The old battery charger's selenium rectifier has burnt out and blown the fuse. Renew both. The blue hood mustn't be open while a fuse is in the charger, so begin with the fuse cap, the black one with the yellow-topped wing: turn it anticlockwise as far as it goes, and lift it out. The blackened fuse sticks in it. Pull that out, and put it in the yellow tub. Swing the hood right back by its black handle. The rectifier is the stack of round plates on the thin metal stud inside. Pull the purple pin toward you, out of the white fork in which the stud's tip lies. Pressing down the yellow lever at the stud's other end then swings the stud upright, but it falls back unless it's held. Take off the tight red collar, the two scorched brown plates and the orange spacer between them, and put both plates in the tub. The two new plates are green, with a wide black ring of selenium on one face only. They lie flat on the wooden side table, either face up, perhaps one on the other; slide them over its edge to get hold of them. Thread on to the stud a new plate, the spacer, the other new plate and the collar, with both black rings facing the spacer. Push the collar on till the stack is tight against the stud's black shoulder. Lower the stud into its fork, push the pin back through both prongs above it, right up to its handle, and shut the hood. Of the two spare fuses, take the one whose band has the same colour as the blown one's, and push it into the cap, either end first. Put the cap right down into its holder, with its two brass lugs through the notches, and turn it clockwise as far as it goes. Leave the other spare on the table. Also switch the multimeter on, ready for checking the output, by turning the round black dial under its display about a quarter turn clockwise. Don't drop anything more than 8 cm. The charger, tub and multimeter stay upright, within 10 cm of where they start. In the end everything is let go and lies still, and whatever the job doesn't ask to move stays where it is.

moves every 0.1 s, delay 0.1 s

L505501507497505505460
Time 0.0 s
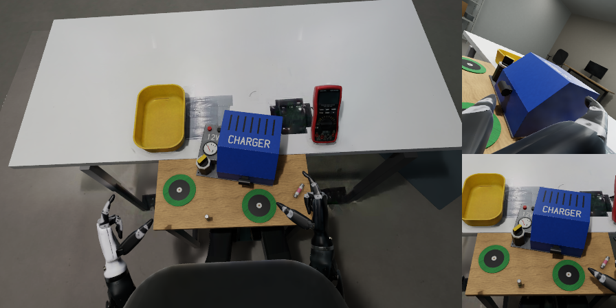C565 R535684312423492564559453565095e554703207 L434671297560487579430444544095e436703195

L511502514494510510460
L512502518493513514474
L512502518493514514494e450490520
L512503518493514513500e449487523
L513504518493514514500
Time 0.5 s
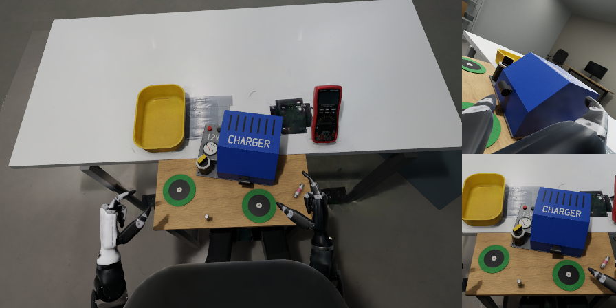C565 R535684312423492564559453565095e554703207 L438672303573507568450438560049e422701201

L513504519492514514500
L512503519492513513500
L513502519493513514500
L514503519493512514500
L514503519493512514500
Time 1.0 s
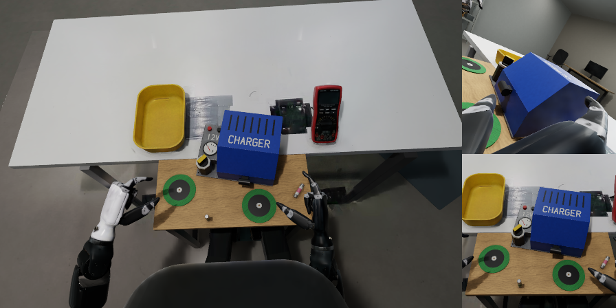C565 R535684312423492564559453565095e554703207 L445674311581534547481438576049e404694214

L515503519493512514500
L515503520493512515500
L516503520493511515500
L517502521493511514500
L517502521493511515500e491475548
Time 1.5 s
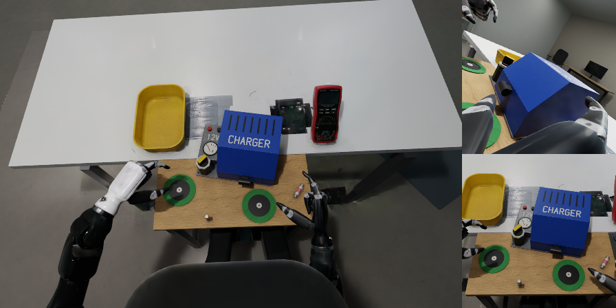C565 R535684312423492564559453565095e554703207 L452677319577559525512448584049e396685234

L517501522494511515500e495473550
L517500522494512515500
L518500522493512515500
L519499522494512515500
L519497523495512514500
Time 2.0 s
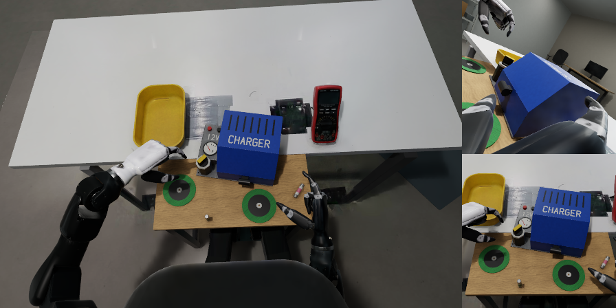C565 R535684312423492564559453565095e554703207 L459679329561579503541466585049e395673256

L518498523495513514500
L519498522494513514500
L517498521494512513500
L513497515497508508500
L511501509496508508500
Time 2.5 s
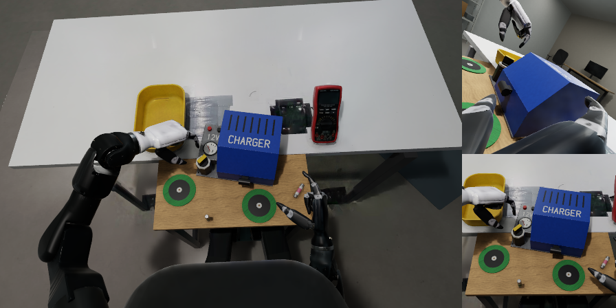C565 R535684312423492564559453565095e554703207 L466679339539591485563485577049e404660277

L509508505495509510500
L510506505496508508500
L508504502498504504500e506485510
L505506499e499490504
L502508498
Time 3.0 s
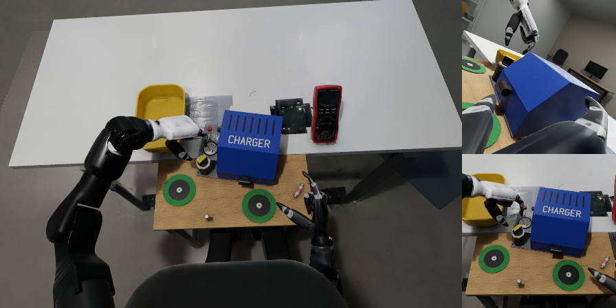C565 R535684312423492564559453565095e554703207 L470682340526594477572497569049e410654284

L501507499499500500500
L503508499
L503509498499501500500
L502508498
L502505498e499498501
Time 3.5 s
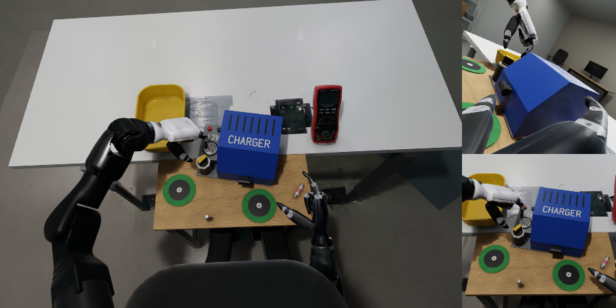C565 R535684312423492564559453565095e554703207 L469684340526594477572498569049e409653284

L502503499e499497501
L501502499
hold
L501498501
hold
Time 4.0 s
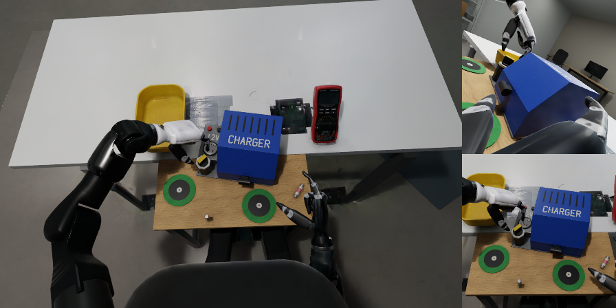C565 R535684312423492564559453565095e554703207 L470686339525594476573498568049e409653284

hold
hold
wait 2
L502504499
L502507498500499500500
L502509497
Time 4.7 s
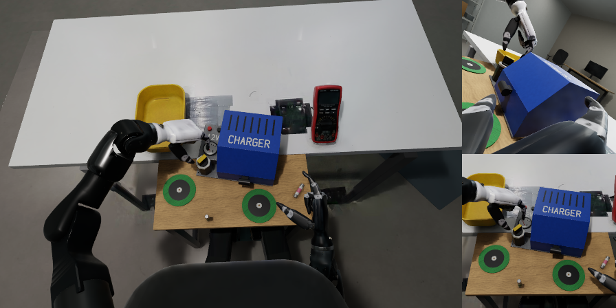C565 R535684312423492564559453565095e554703207 L471686340526594476572497569049e409653284

L502511496499499501500
L502511496
L502511496
L502509496e497499498
L501507497e497497499
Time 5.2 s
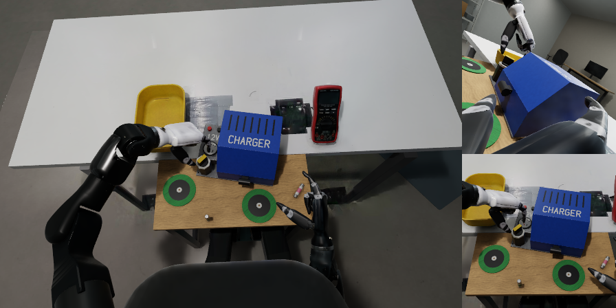C565 R535684312423492564559453565095e554703207 L471689339526593476571498570049e409655283

L500504498
hold
hold
hold
hold
L500500500500499500466
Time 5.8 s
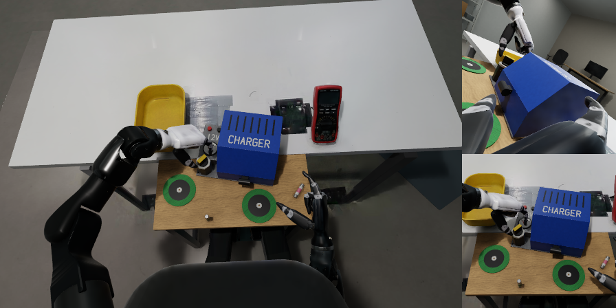C565 R535684312423492564559453565095e554703207 L472691338526593475572499570049e409654283

L500500500500499500466
L500500499500500500488
L500500499500500500488
L500500500500500500488
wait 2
L499500500496494496490
L499499500493489492490
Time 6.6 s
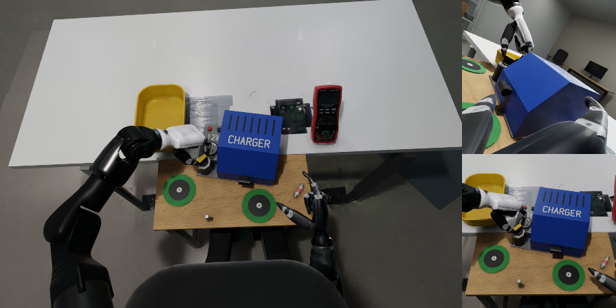C565 R535684312423492564559453565095e554703207 L472691338527593475570499571029e409655283

L499499500491486490490
L500500499492486489490
L500500499492486488490
L501500499492486488490
L501500499493486488490
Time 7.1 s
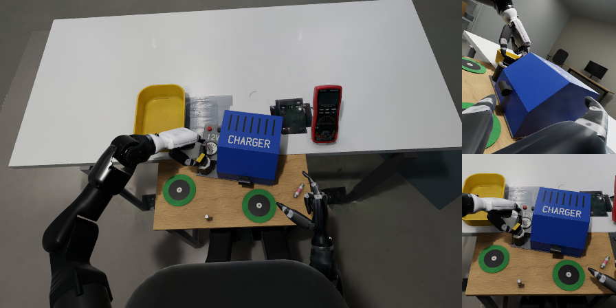C565 R535684312423492564559453565095e554703207 L471691338548583472552499586029e406660278

L501500499494486487490
L500500499495485486490
L500500499495485486490
L501500499496486486490
L502500499496486487490
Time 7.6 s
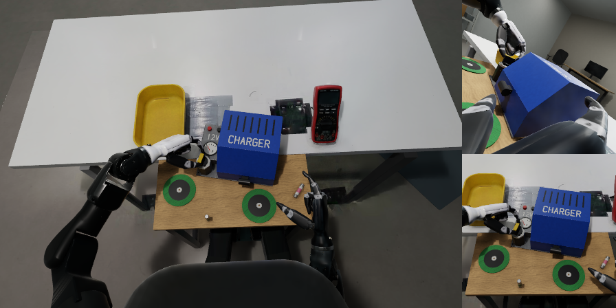C565 R535684312423492564559453565095e554703207 L471691338570568479529499596029e403668270

L502500499497485486490
L501500499497485485490
L501500499498486485490
L501501499499486486490
L501500499500486485490
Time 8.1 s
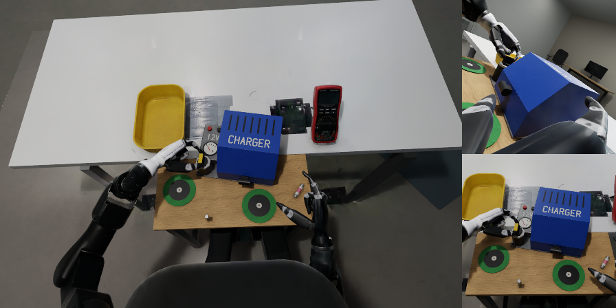C565 R535684312423492564559453565095e554703207 L471691337586550496505500600029e405679260

L501500499500485485490
L502500499500485485490
L502500499501486485490e514521478
L502500499502486485490e516520478
L501500499503486486490
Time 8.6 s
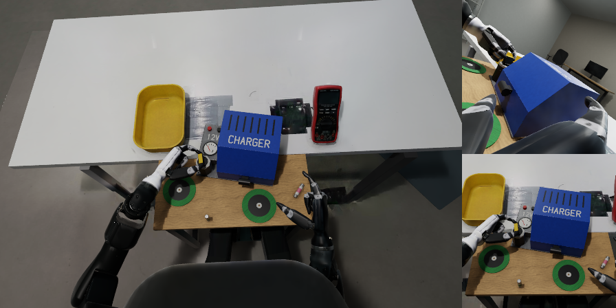C565 R535684312423492564559453565095e554703207 L472692337594528519480500598029e411691249

L501500499503486486490
L501501499504485486490
L501502499505485486490
L501502500505486486490e529516481
L501502500506486487490e529513484
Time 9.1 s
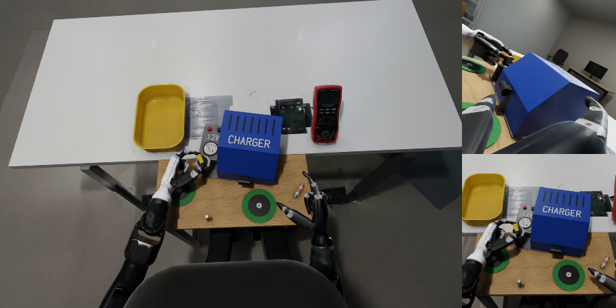C565 R535684312423492564559453565095e554703207 L472692337590505543457500590029e423700239

L501502500506486488490
L502501499501494495490
L502500499496502503490
L502500499497504505490
L501499500500502502490
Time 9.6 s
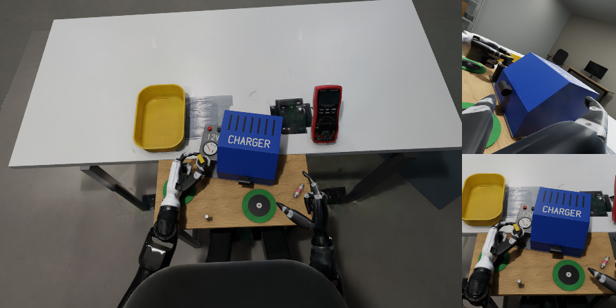C565 R535684312423492564559453565095e554703207 L473692337584496553447501584029e430703235

hold
hold
hold
hold
R494497499504497494460 L500488500
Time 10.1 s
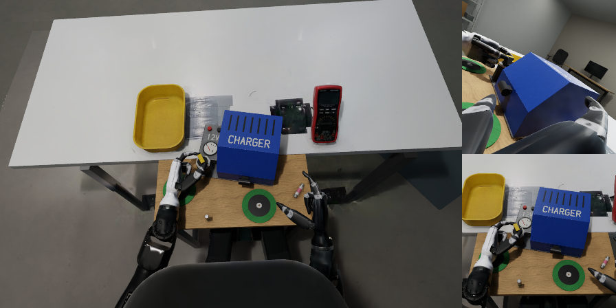C565 R535684312423492564559453565095e555703207 L473692337585496553447501585029e429703236

R488494497508494487460 L499476501
R485492497512492485460 L498465500502501497490
R486492498513492486476e539498517 L497459498505501495490
R487491499514493487487e542497520 L496468498503500496490
R487492498515493485500 L496473498503500497490e488494508
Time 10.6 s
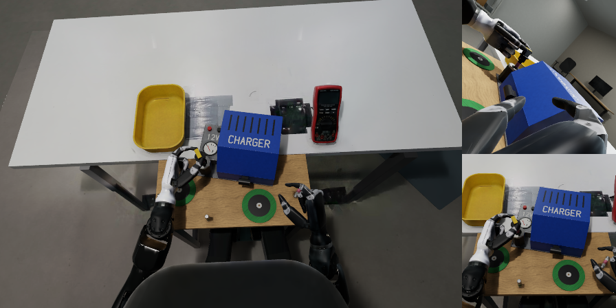C565 R528681310417497555543433560030e562703211 L472680337585492552448502585029e427701238

R488491498516495486500 L494475498497503492490e473488512
R486490498516496487500e537491526 L491477497491505488490
R486489497517497487500e529492524 L491479495490506488490
R487488496517498486500 L492481494490508489490
R487488496517500487500 L497486494490509489490e467477512
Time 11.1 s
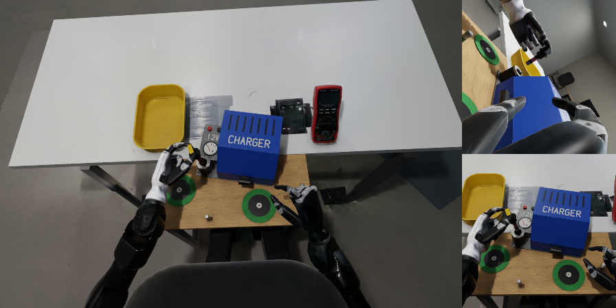C565 R522676308413503550521411541030e578700221 L469670335586480547457523587029e414695243

R486488494516501488500 L499487495490508489490
R485488493516500489500e517493517 L503490495489508488490
R486489493516500489500e522490520 L505492494489508488490e486486508
R488491494517499486500 L507494494488508488490e487487508
R489490494517499487500 L509494494488507489490
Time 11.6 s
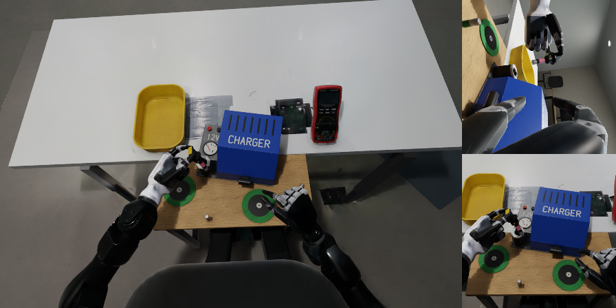C565 R515673305415508552500401515030e583697227 L471666331587469539480549585029e404687247

R488491494517498488500 L511494493488506488490
R488491494517498488500e520486526 L512494492487506488490e494491508
R489492496517497488500e523482531 L513494491486504487490e493490509
R490494496518495487500 L515493490486502488490
R491494499518495488500 L515493489486500488490
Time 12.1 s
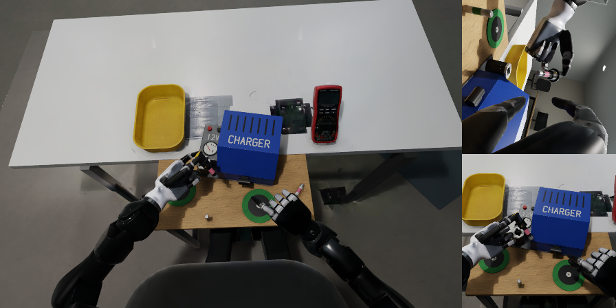C565 R509670302415511552479403487030e590693237 L476664327582459540501571570029e402684250

R490495500517495489500 L515491488486499487490e505500508
R490495501517494489500e512480533 L515490487487498486490e504498508
R490495501517493489500e513477536 L515491487487498487490
R491495504518493488500 L510494491492500492490
R491494506518494489500 L507495495498501497490
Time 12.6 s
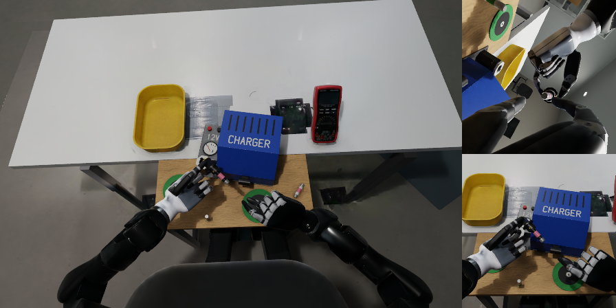C565 R504669301413513547464416458030e594685250 L482660322570454554516584552029e405685252

R491495506518494490500 L501498500e494492505
R491495506518493491500e502476533 Le491490505
R492495507511495494500e501479528
R494494508506498497500 L501498499
R494495507503499499500 L501499499
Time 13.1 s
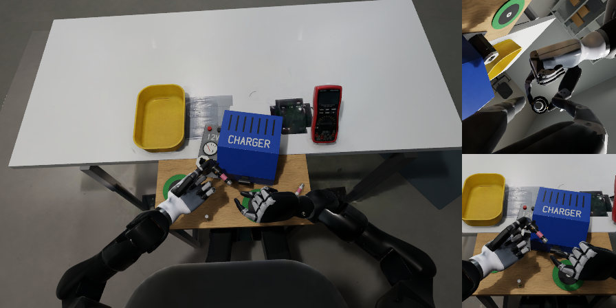C565 R499668303411515543459434437030e595677262 L483660322570453554517585550029e404684254

R494497506
R494497505 Le493492504
R494497503e498493510 Le492491504
R496499501e500493508
R498498501
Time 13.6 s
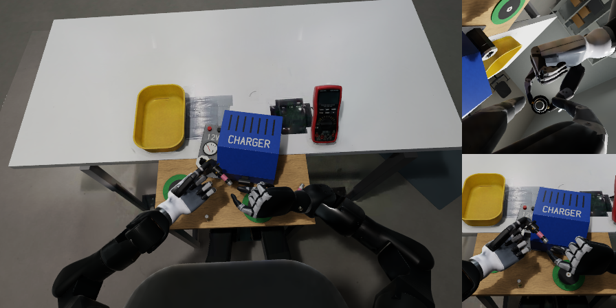C565 R497667305411515543458436435030e593675266 L483660321570453554518584551029e403682255

R500499502
hold
hold
hold
hold
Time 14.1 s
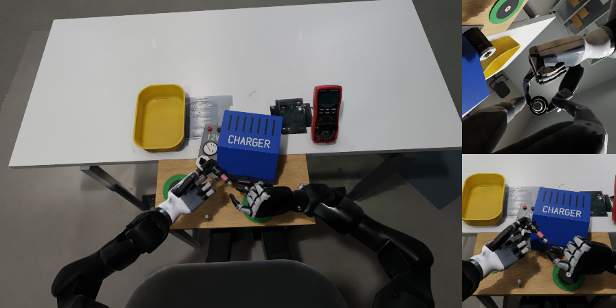C565 R497666306411515543459436435030e593675267 L483660321570453554518584551029e403682255

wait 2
R496498504501499500500
R492497508
R491495508
R493496503
R495497503
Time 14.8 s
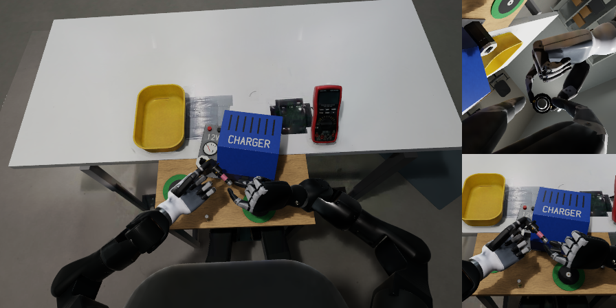C565 R496666309411515543458437435030e591674269 L483660321570453554518584551029e402681255

R495499504501498500500
R494498505
R494498505
R494498504
R495499502
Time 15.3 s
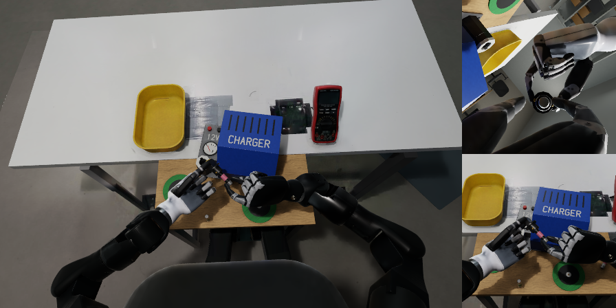C565 R494665312411514543458438434030e589673272 L483660321570453554518584551029e402681255

R497500500e499495505
R498500498e500496504
hold
hold
hold
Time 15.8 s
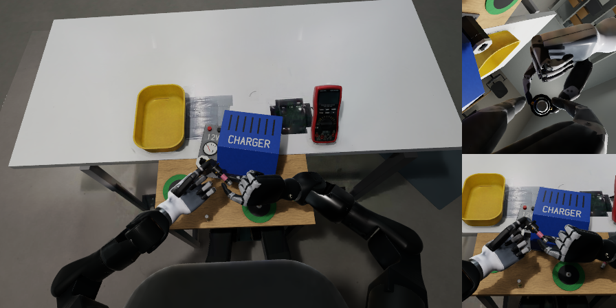C565 R492665312410514542459437434030e588672273 L483660321570453554518584551029e402681255

hold
R500500499500500501472
R500500499500500501472
R500500500500500500495
R501500500
hold
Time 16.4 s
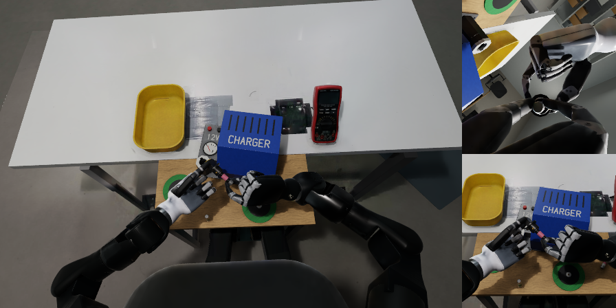C565 R492665312410514541460437433008e588672273 L483660321570453554518584551029e402681255

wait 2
R504502496
R508504493
R510505492
R508505494 L499500502
R507504495 L499500502
R506503494
R506503493
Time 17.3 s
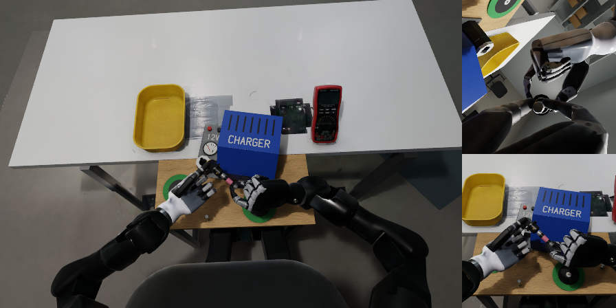C565 R495666309410514541460437434008e591672271 L483660321570453554518584550029e402681255

R507504494
R507504494
R504503496
R502502497
R501501499
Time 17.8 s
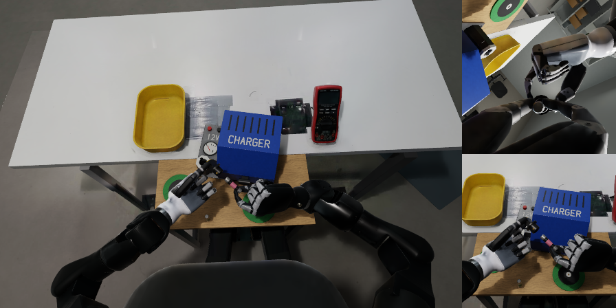C565 R497667307410514541460437434008e593673269 L483660321570453554518584551029e402681255

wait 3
L496505505506498506490
L493511510511495511490
L494514510512495513490
L495515509512495514490
L495514508511496515490
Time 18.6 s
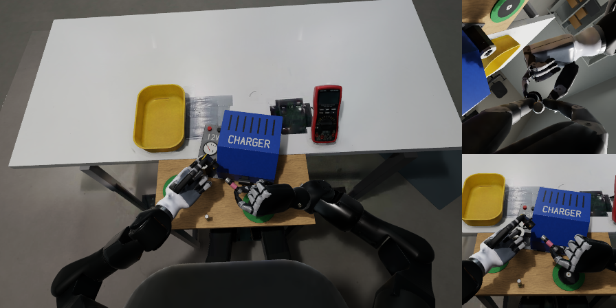C565 R497667307410514541460437433008e593673269 L480662326573455552501576565029e402682254

L495514508511496515490
L496513508511497515490
L495513509511497515490
L495514509511497516490
L495513509511496516490
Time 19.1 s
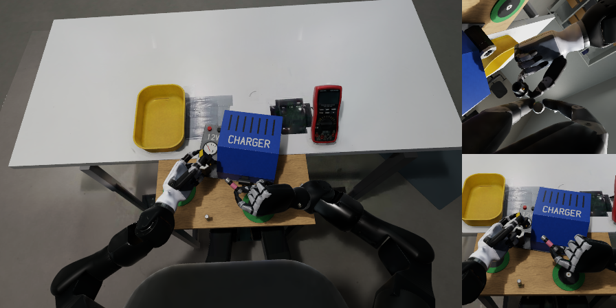C565 R497667307410514541460437433008e593673269 L477668331579465550476558578029e402682254

L496512508510497517490
L496511508510497517490
L495511509510497517490
L495512508510498517490
L496514506510498518490
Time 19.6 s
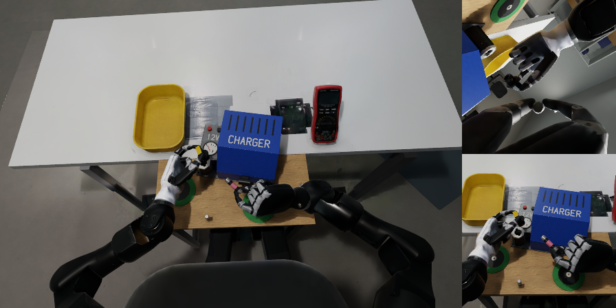C565 R497667307410514541460437433008e593673269 L474673335584479550457531585029e402680256

L497514505510499518490
L499517502508500516490
L500517501506500513490
L501515499504500510490
L501512499502500505490
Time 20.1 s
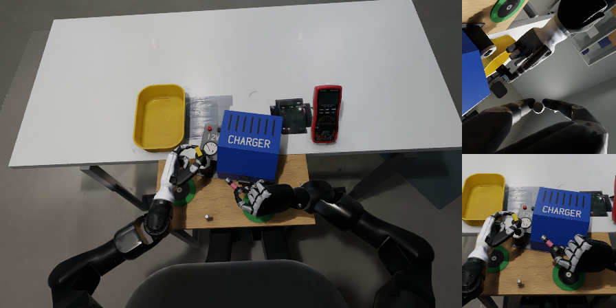C565 R497667307410514541460437433008e593673269 L473679337587495550450505587029e401679257

L501510499
L501509499
L502509499
L502510498
L502510498
